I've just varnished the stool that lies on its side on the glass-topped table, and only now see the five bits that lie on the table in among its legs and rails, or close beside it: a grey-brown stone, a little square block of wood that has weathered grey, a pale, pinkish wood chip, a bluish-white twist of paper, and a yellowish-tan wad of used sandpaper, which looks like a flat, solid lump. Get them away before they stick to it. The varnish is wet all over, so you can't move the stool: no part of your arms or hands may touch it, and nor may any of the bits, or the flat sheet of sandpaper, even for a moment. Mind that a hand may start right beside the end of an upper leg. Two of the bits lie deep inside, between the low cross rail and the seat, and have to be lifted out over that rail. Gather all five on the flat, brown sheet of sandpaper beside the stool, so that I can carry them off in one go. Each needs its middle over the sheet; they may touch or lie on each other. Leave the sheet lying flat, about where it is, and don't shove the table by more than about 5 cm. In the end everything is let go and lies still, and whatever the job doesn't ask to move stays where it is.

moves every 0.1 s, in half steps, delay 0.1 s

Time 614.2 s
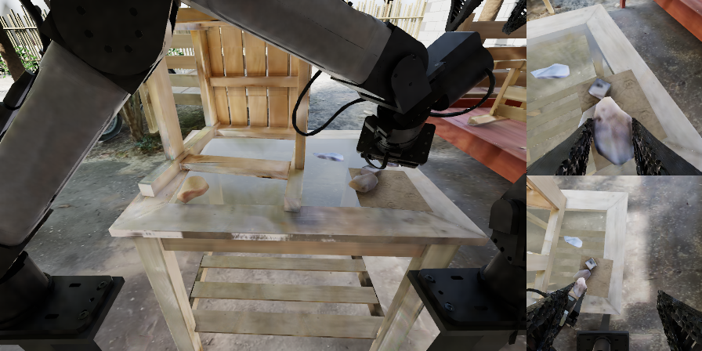C531 R586504363503589546600497499094 L564552357542564564586496448042

L575572488502514500500
L563566488502512500500
L547560490500510498500
L536550494500508498500
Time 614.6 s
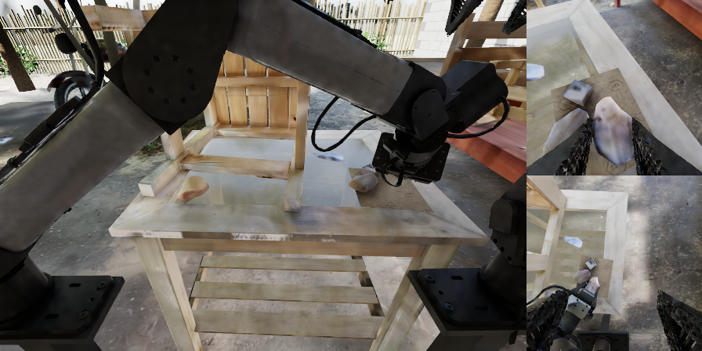C531 R586504363503589546600497499094 L570560357543564564584497446042

L528548496500508498500
L528546497500508498500
L526548498500506498500
L524544496498506498500
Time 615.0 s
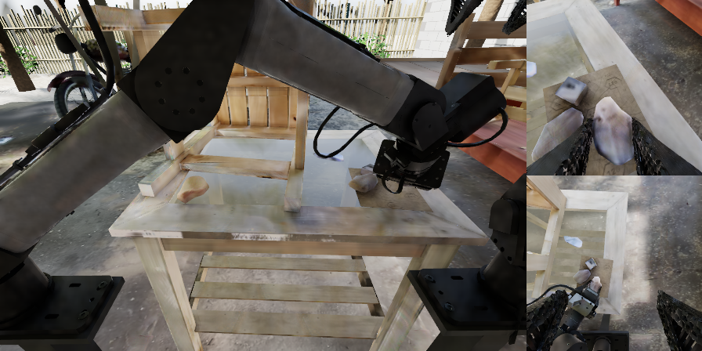C531 R586504363503589546600497499094 L571563357543564564584498446042

L522544496498506498500
L522542496498506500500
L520544497498506500500
L519546495498506500500
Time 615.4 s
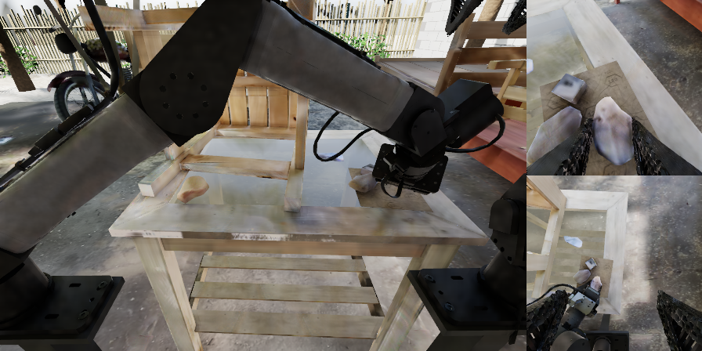C531 R586504363503589546600497499094 L571565357542565564584498446042

L517542495498506500500
L517538495498506500500
L517538495498506500500
L517538495498506500500
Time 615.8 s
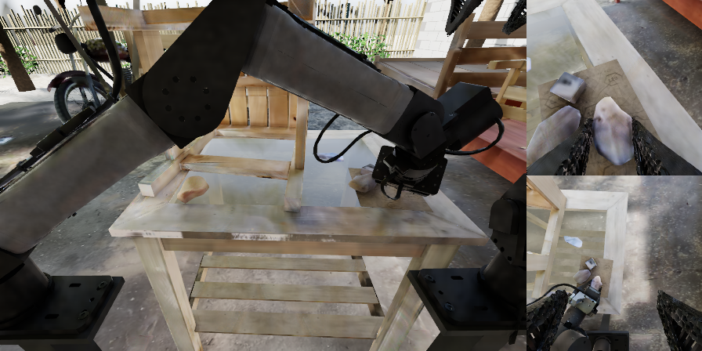C531 R586504363503589546600497499094 L571566357542565564584499446042

L515532495498506500500
L515516495498506498500
L514496498499504496500
L510492498
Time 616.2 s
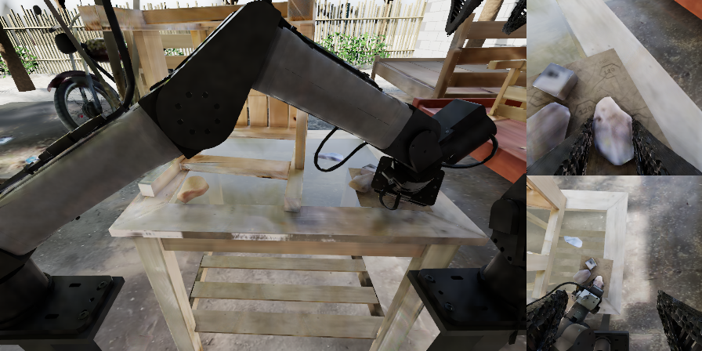C531 R586504363503589546600497499094 L573570356543566562583499444042

L504498499
hold
hold
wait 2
L498502498500500500523
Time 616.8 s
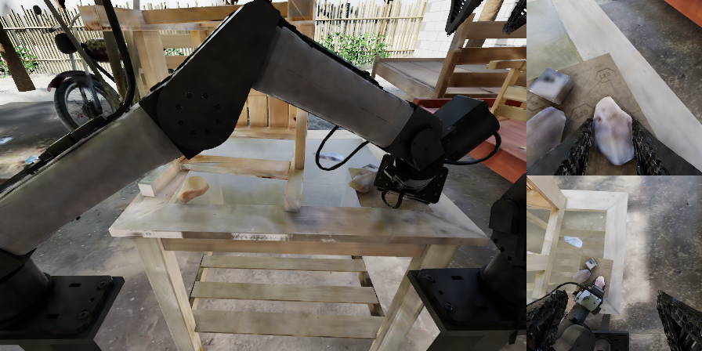C531 R586504363503589546600497499094 L573570356544565562583498444042

L498502498500500500523
L498502498500500500513
hold
hold
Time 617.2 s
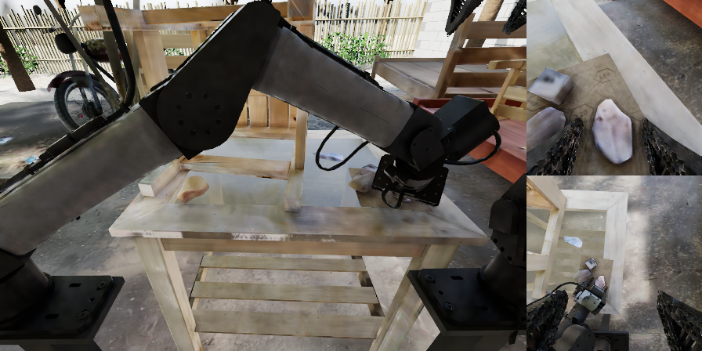C531 R586504363503589546600497499094 L574570356544565562583498444064

L496502499
L494458499500500498500
L492414499501500494500
L488388502501498492500
L485364507502496488500
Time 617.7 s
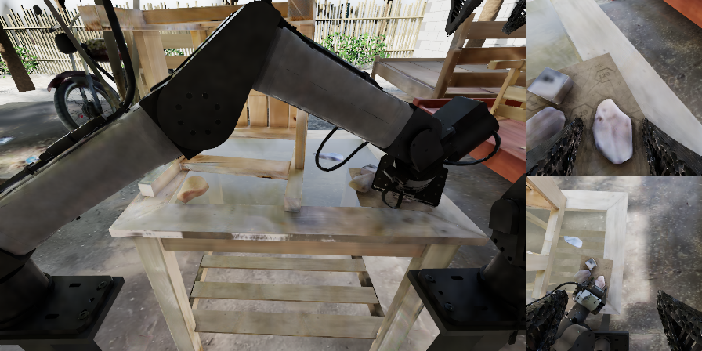C531 R586504363503589546600497499094 L573569356544565562583498444064

L470358513502490486500
L453366520502484486500
L423396514498478490505
L404422509499472494505
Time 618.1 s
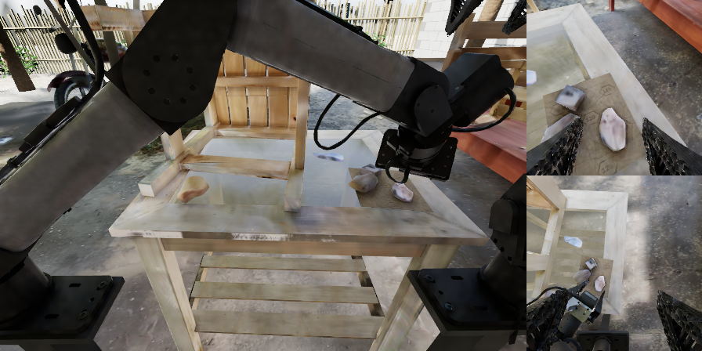C531 R586504363503589546600497499094 L570554356547562563583492445066

L400434510501470496500
L398440510503470495505
L396444509503470495505
L394446507505470493500
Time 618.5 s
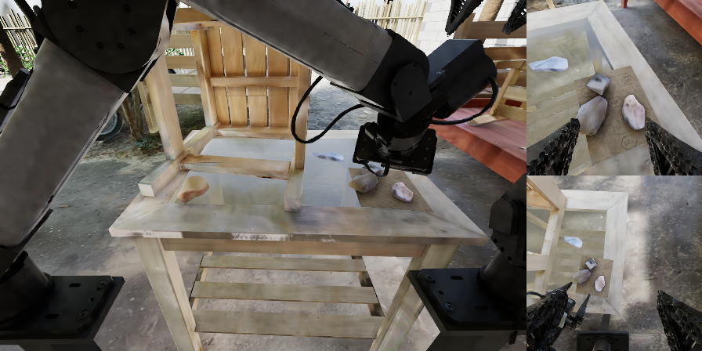C531 R586504363503589546600497499094 L556553354539565565588494454073

L396446509505470491500
L396446511507470491500
L399448512509470491500
L426448516509476491500
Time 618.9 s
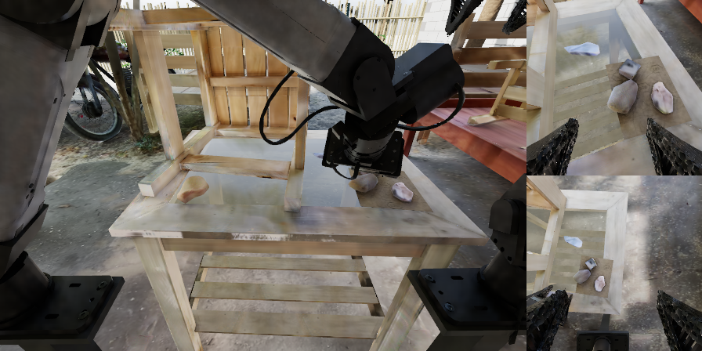C531 R586504363503589546600497499094 L540553353530566568593496463073

L424450518508476489507
L416454522509476491507
L396460521509474492500
L421454525509476491500
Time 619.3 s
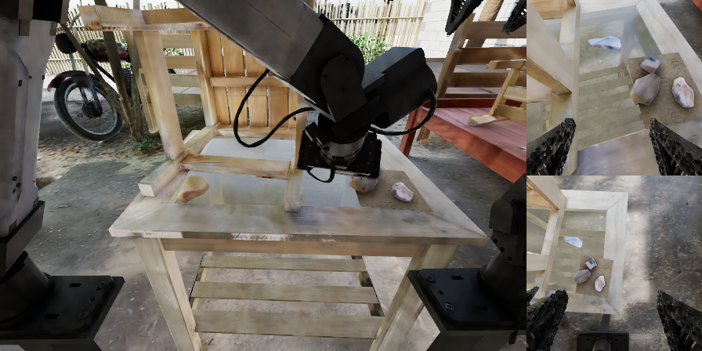C531 R586504363503589546600497499094 L529554352525567570595497469080

L423454525510476488500
L417460524509476491500
L396468523509476492500
L393466525509476492500
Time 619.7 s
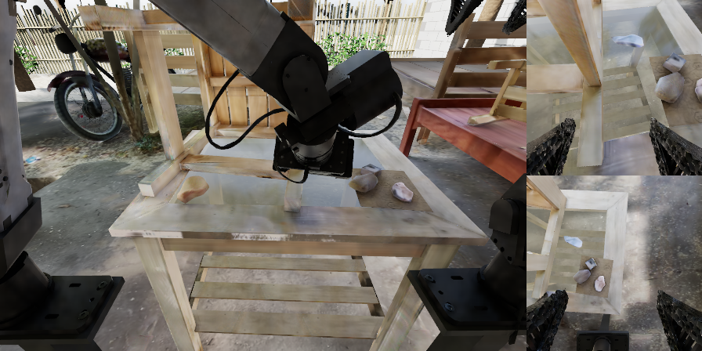C531 R586504363503589546600497499094 L517554353520567572597497475080

L393466527509474491500
L397468527509476491500
L399474527509476491500
L399480525509476492500
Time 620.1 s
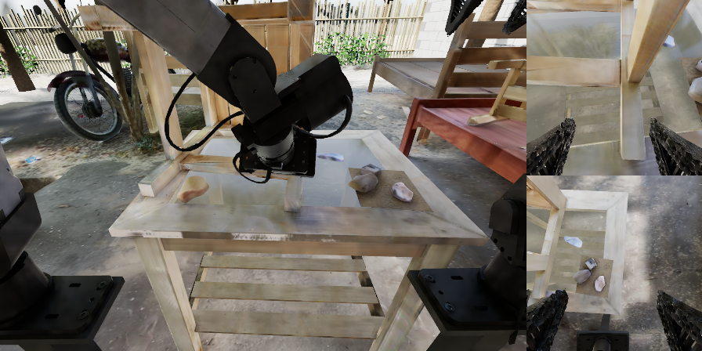C531 R586504363503589546600497499094 L502555355515567573599496483080

L401482524509476492500
L402488522509476494500
L402490520509476494500
L404494518509478494500
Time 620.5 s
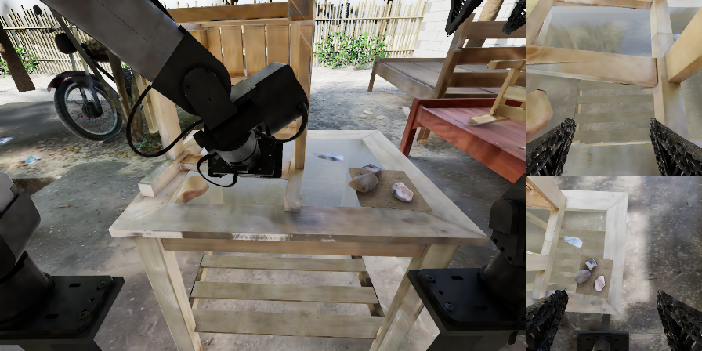C531 R586504363503589546600497499094 L487558356509567573600496491080

L401496516510478496500
L405498513510478496500
L415498512510480498500
L431492511510482498500
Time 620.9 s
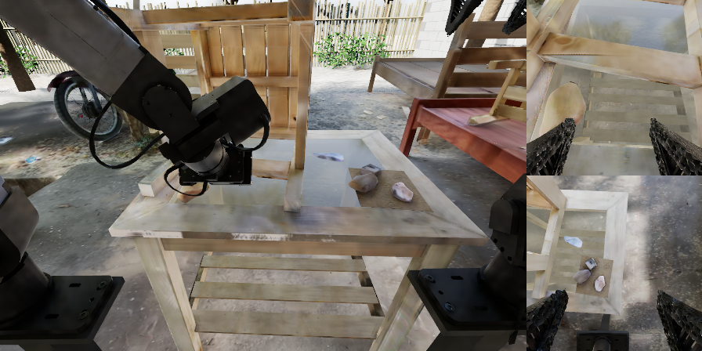C531 R586504363503589546600497499094 L473562356502568573600497499080

L441488512510484498500
L447486511510486498500
L449488510510486498500
L453486510508488501500
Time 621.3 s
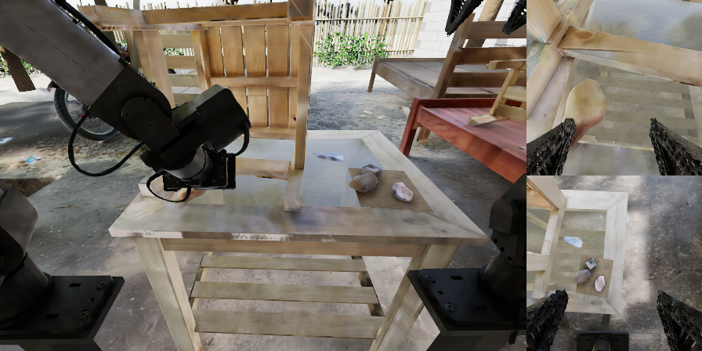C531 R586504363503589546600497499094 L466564356499568573600497504080

L459486509508488501500
L463484508508490501500
L464486506509490503500
L464486506509490503500
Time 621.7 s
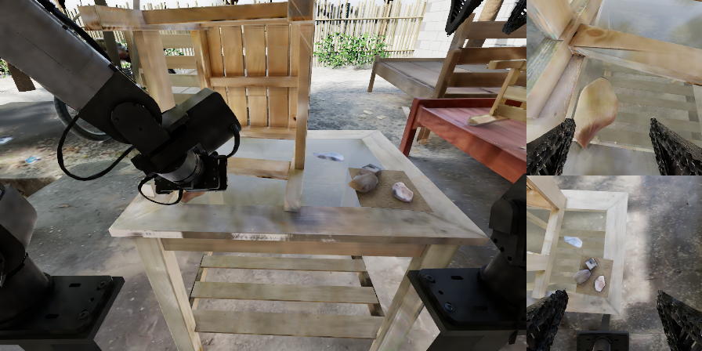C531 R586504363503589546600497499094 L463565356497568573600497506080

L464486506509490503500
L465484508509490503500
L471480509508492501500
L477480510508492501500
